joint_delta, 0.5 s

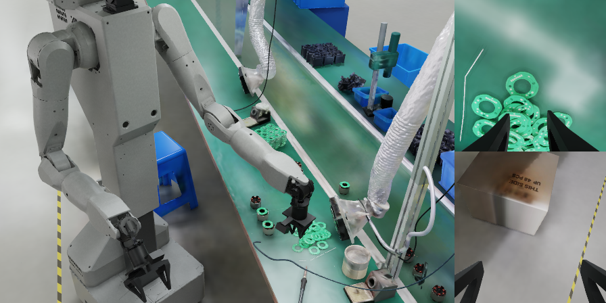R joints 5 -10 1 96 1 -37 0, 603 -291 156, 80 -9 -59, 3 -98 18, 89. L joints 30 11 -10 -51 -76 3 79, 669 282 70, 0 0 -100, -100 -4 0, 33. Torso joints -151. Base. Camera 1449 -777 1317, -61 56 -56, 67 74 0

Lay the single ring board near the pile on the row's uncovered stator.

L512501498540502487473524 B500500500
